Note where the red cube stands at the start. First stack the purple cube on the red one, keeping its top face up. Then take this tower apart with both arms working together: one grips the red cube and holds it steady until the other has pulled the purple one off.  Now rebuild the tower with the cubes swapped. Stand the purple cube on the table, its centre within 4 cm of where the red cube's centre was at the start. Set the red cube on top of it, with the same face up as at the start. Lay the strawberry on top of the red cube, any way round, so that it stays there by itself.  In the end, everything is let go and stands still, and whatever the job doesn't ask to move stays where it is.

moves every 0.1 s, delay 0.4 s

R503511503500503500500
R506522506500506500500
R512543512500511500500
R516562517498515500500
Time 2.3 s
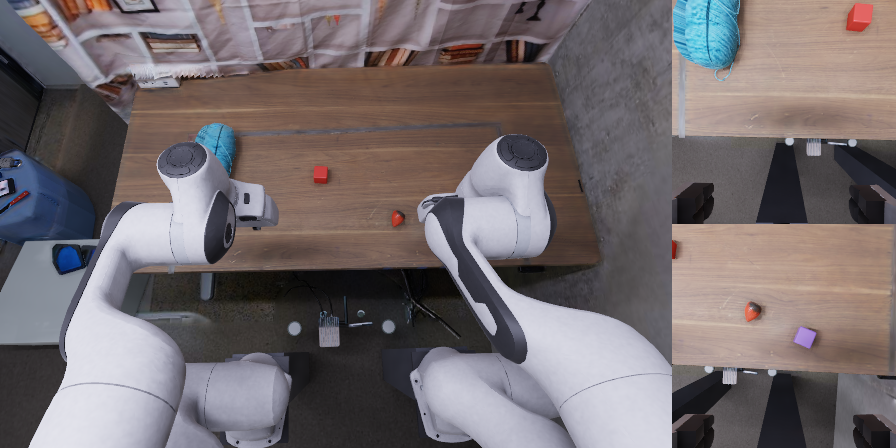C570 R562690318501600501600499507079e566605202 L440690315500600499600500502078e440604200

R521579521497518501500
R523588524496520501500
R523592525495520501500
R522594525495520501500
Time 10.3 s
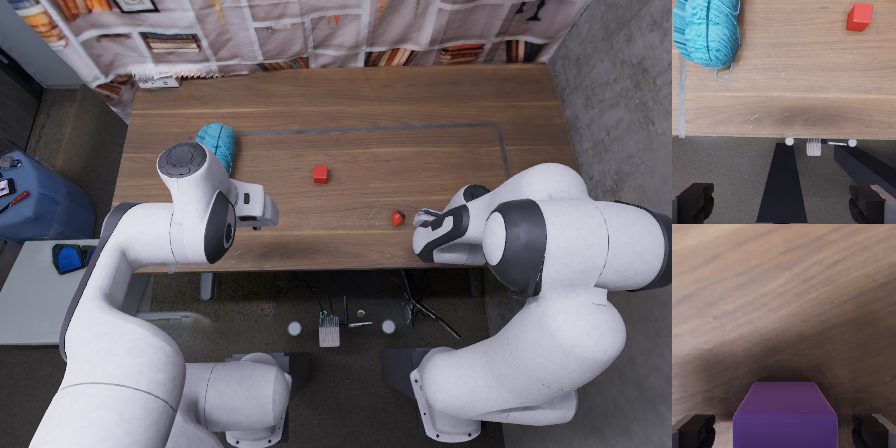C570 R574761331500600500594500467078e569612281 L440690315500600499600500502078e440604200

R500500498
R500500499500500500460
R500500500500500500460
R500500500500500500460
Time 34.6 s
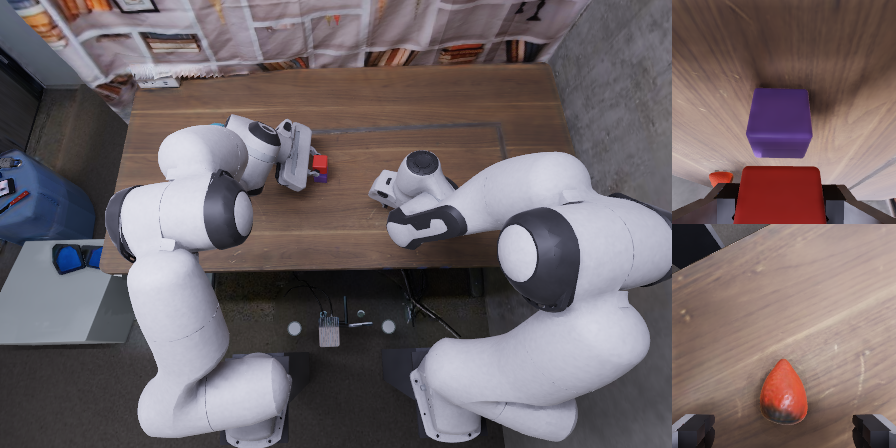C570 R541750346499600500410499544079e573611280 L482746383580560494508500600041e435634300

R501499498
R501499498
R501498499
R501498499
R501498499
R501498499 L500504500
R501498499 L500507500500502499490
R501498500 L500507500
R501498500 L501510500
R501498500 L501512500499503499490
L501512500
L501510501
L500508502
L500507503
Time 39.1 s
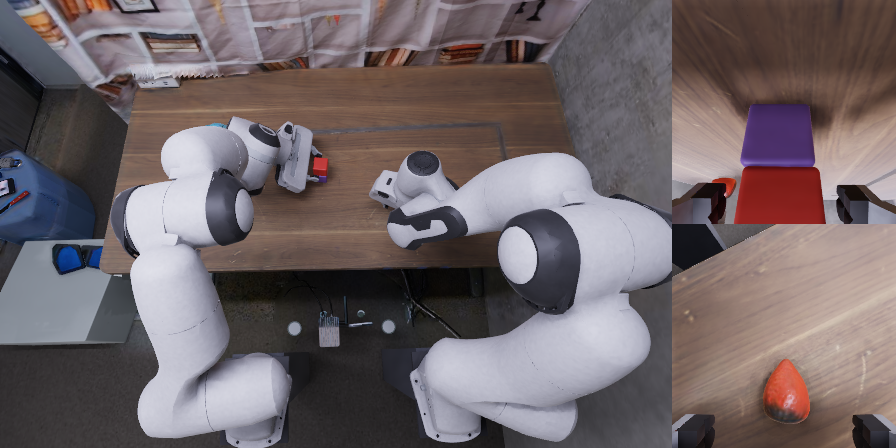C570 R541749346500600500410500544079e572611280 L482750383580559491512500599072e434637302

hold
hold
R499507501 L492493500
R499513502499499500500 L485485501
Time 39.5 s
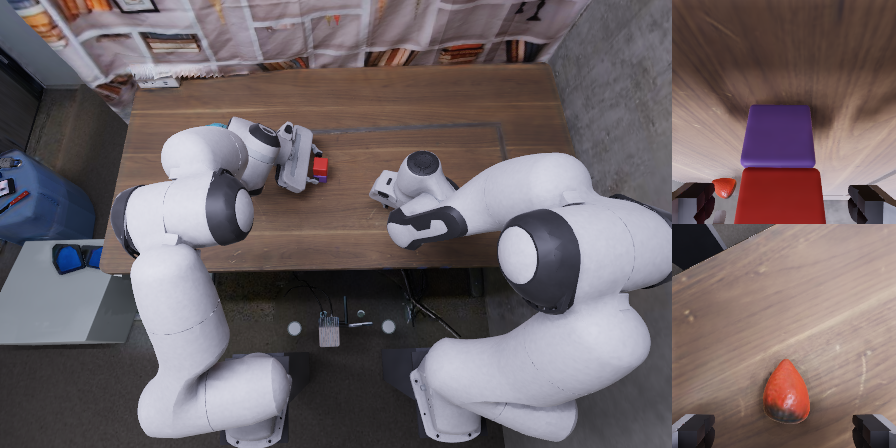C570 R541749346500600500410500544079e572611280 L482750383580559491512500599077e434637302

R499523503 L470472502500500501500
R499533504 L458461502500500503500
R499535506 L446452500500499509500
R497534508 L439447498501499515500
R496528509 L437446494501499520500
R497523509 L437447490502499522500
R497516509 L443453486501498522500
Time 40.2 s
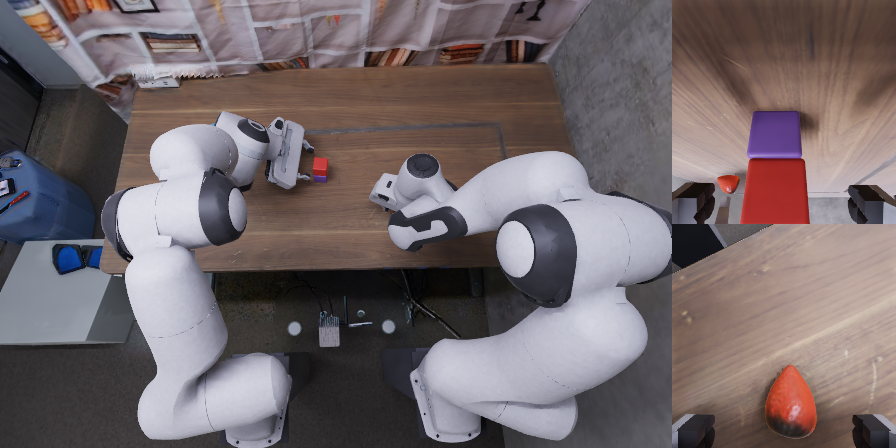C570 R542753345500600499410500543078e573613282 L473746385580560491512499599077e431635300

R498512508 L448458484501498521500
R498509508502500498500 L460466484501498517500
R498508508502500498500 L469472485501498515500
R498507507 L481480486501498511500
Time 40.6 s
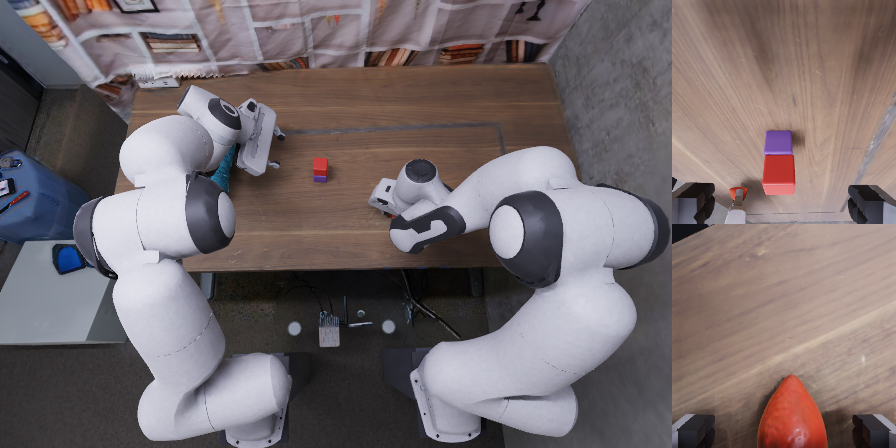C570 R541760345499600497410500543078e573617288 L452732388567574492513499599077e430627294

R498507507 L488485487500498508500
R499507507 L496490488500498505500
R499507507 L501493489500498504500
R499507506 L503494489500498503500
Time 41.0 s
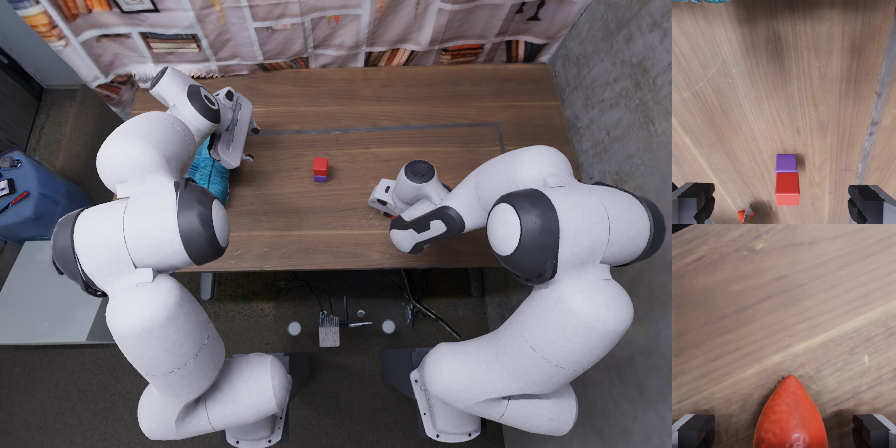C570 R541761345499600498409500542078e573618289 L437723387553585493513500599077e430620288

R498505504 L504494490
R499503502 L504494490
L503494490
L503494490
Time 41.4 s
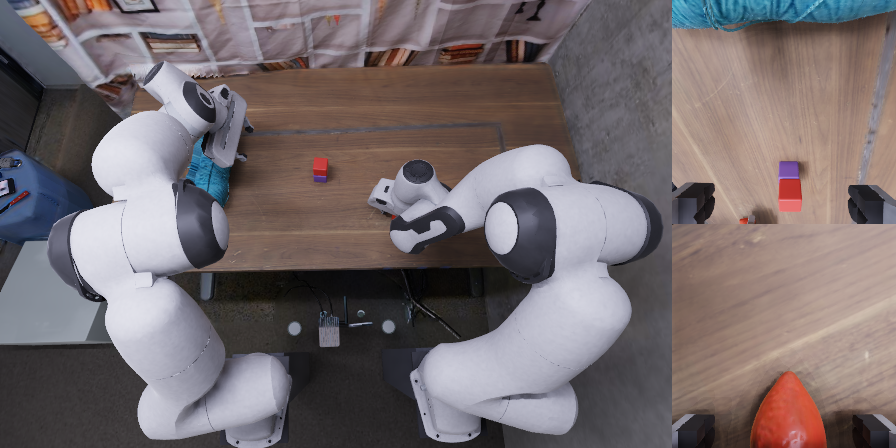C570 R541761346500600499409501542078e573618289 L434721386549587493513500599077e430619286

R501498500 L503496491
R500498499 L502498494
R500498499 L501501497
R500498499 L500502500
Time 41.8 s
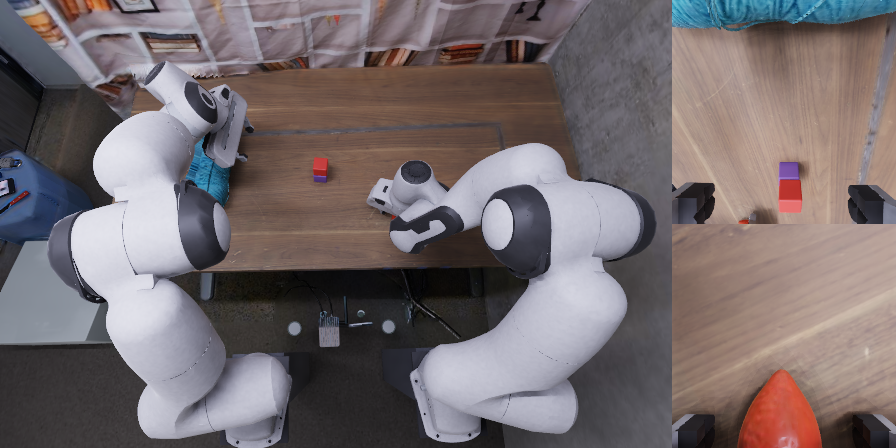C570 R541763347500600499410501543078e572620291 L435720385548588494512500599077e431618285

R501498499 L500503502
R501498499 L500502503
R501498499 L500502503
R501498499 L500502503
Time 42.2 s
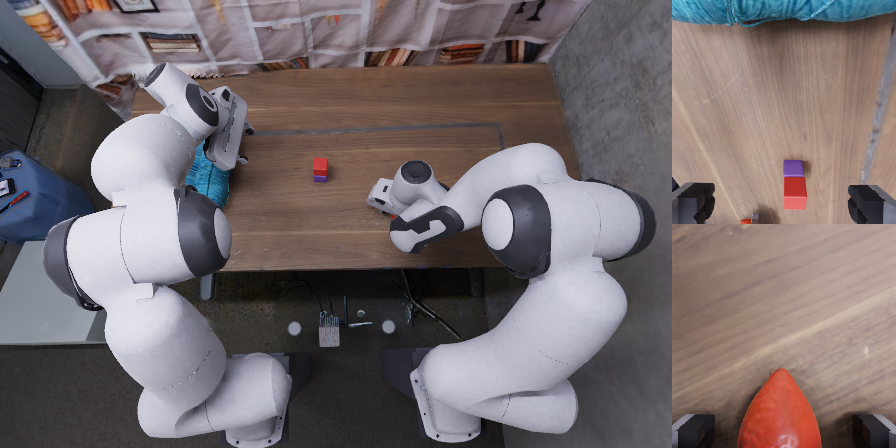C570 R541763347500600499410501543078e572620291 L435719383547588494511500599077e432616283

R501498499 L500502503
R501498499 L500502503
R501498499 L500502503
R501498499 L500502503
R501498499 L500501503
R501498499 L500501503
R501498499 L500501503
R501498499 L500500503
L500500504
L500499503
L500499502
R500500498500500500495
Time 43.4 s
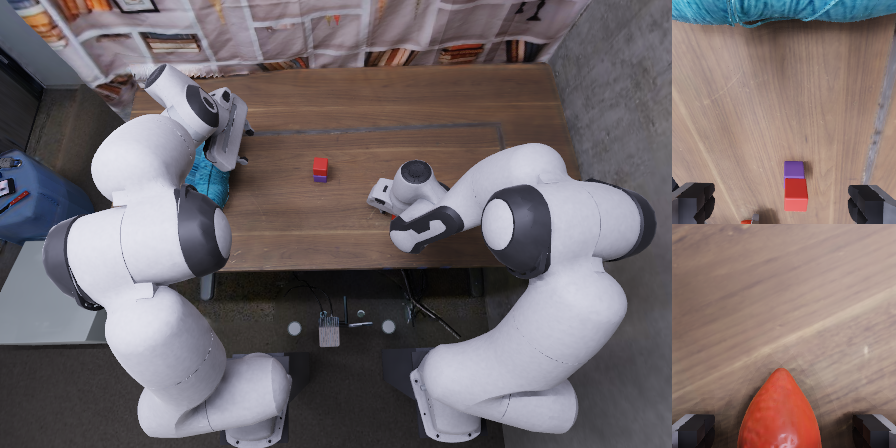C570 R541763347500600499410500543078e572620291 L435720383547588494511501599077e432616283

R500500498500500500495
R500500499500500500490
R500500500500500500490
R500500500500500500490
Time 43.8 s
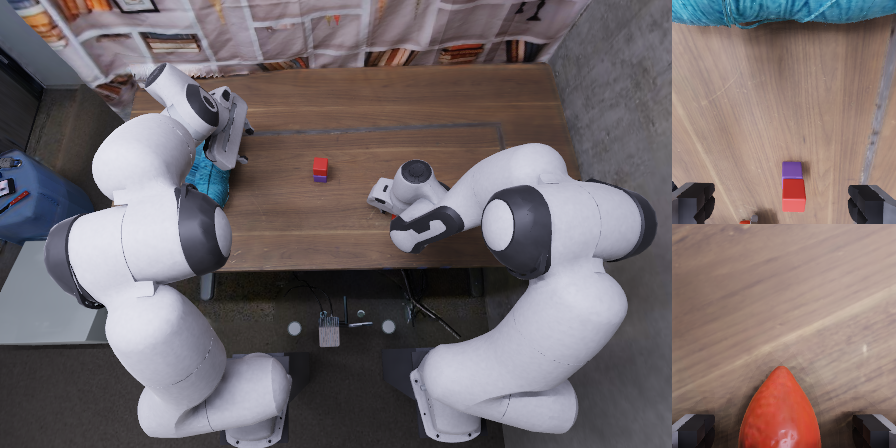C570 R541763347500600499410501543076e572619291 L435720384547588494511500599077e432616284

R500500500500500500490
R500500500500500500490
R500500500500500500490
R500500500500500500490
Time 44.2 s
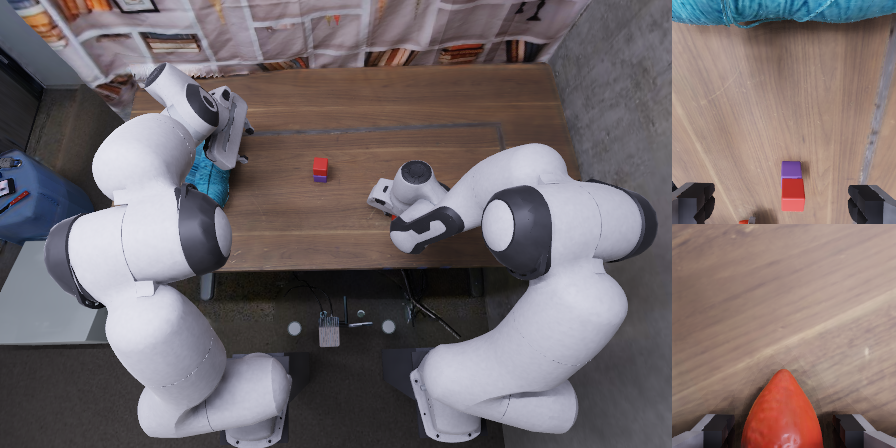C570 R541763347500600499410501543057e572619291 L435720384547588495511500599077e432616284

R500500500500500500490
R500500500500500500490
R500500500500500500490
R500500500500500500490
